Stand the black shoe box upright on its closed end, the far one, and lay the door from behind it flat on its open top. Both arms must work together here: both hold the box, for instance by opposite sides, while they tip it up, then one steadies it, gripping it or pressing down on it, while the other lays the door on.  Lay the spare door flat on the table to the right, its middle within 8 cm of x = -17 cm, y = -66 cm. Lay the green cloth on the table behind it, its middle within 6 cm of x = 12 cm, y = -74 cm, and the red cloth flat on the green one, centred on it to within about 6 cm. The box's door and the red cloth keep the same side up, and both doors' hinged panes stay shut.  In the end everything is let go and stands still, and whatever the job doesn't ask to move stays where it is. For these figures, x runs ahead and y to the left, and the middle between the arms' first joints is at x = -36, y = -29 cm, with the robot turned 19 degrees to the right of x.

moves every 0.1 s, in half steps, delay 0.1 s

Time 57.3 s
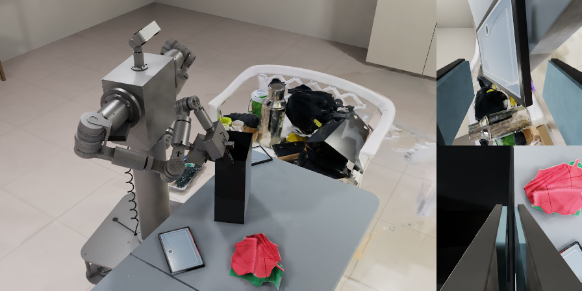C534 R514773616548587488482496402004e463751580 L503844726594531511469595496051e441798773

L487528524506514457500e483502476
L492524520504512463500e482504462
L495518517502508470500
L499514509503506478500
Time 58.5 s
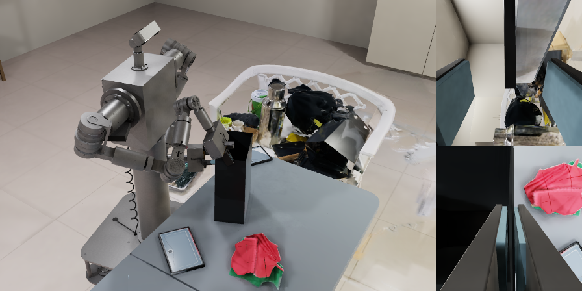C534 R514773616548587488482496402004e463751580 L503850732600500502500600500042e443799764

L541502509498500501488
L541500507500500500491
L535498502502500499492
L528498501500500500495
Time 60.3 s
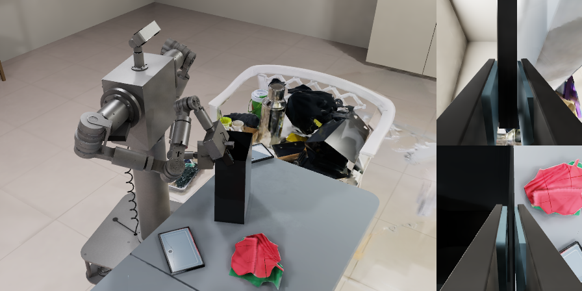C534 R514773616548587488482496402004e463751580 L515842733600501503499600500011e447798775

L548416481500514506490
L567424468501522510490e518476574
L578430457501528510490e529476564
L586436455503530514490
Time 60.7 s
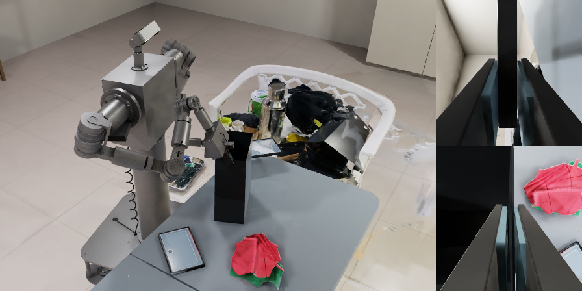C534 R514773616548587488482496402004e463751580 L528826725599508487492600501011e453793790

L586432450502532512490
L584428451501532510490
L577420453503536509490e578460546
L572412457503538508490e586446550
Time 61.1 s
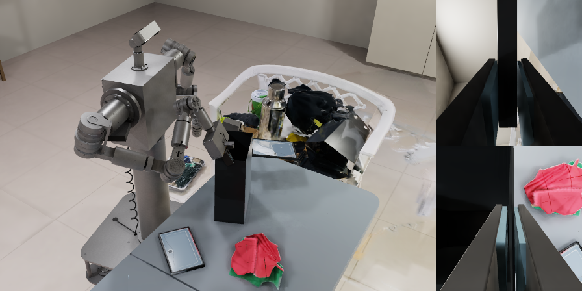C534 R514773616548587488482496402004e463751580 L546810713590519461483598507011e470784802

L568410463502538506490
L564406465501542502490
L554396472502544499490
L546386481501542497490
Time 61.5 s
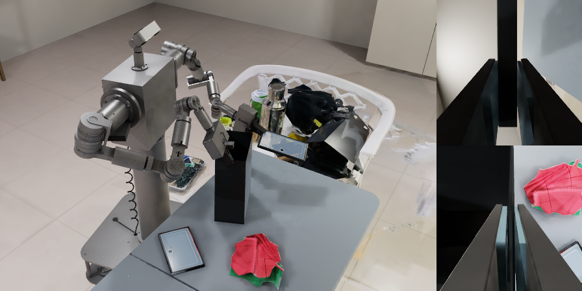C534 R514773616548587488482496402004e463751580 L559790705572522435482597514011e490766813

L530376483501542497490
L517366483501542497490
L507376483501544496490
L499386479499544496490
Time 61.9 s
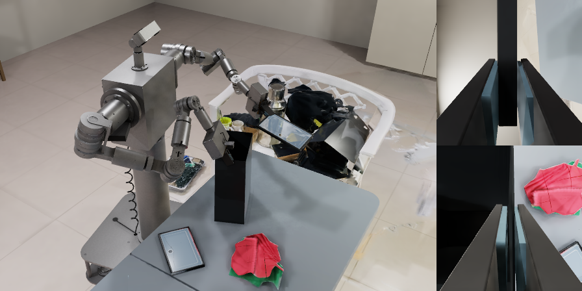C534 R514773616548587488482496402004e463751580 L561763700545522414489598519011e501747819

L493420479493544498490
L486446478490546497490
L475470477489544498490
L466488476489544498490
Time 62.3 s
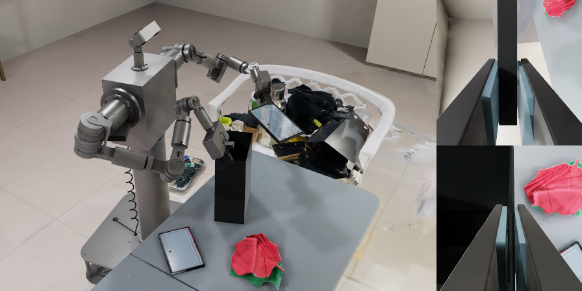C534 R514773616548587488482496402004e463751580 L557751696512517402496599516011e505752811

L455506476487544500490
L449520476485546501490
L449526476486544503490
L449524476488542502490
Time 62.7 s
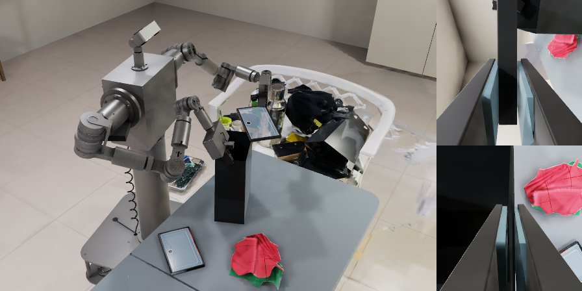C534 R514773616548587488482496402004e463751580 L544756691473506404500600506011e512759797

L457522479489536500490
L466518482490528501490
L474512488494520502490
L484508491496514499490
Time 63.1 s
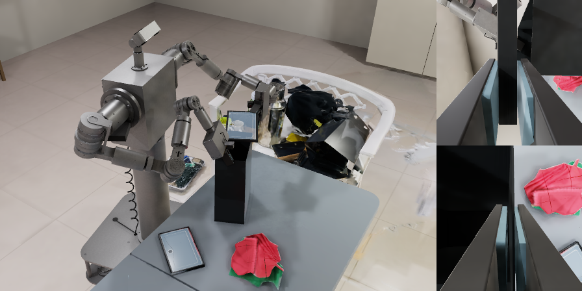C534 R514773616548587488482496402004e463751580 L537760688455501411499600501011e517762788

L492504496497506499490
hold
hold
hold
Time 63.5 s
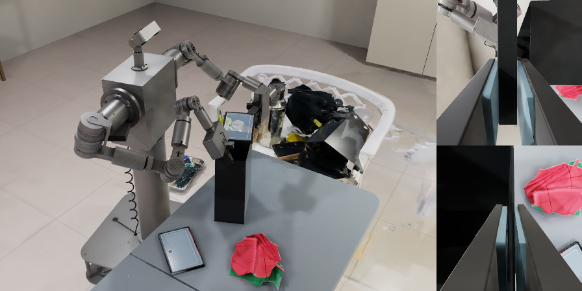C534 R514773616548587488482496402004e463751580 L536760687452500412500600499011e518762785

hold
L495512487
L491524474499498503490
L488516460
L488508449
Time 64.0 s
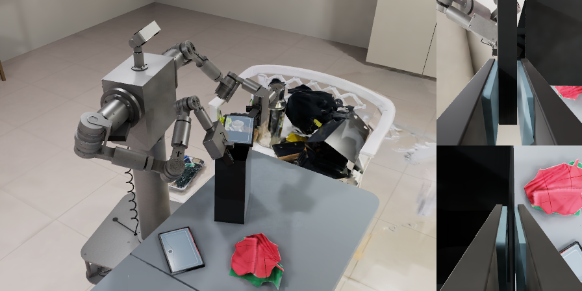C534 R514773616548587488482496402004e463751580 L534764681454499411499600499011e517764782

L488502449
L489502451
L493510469
L497514486
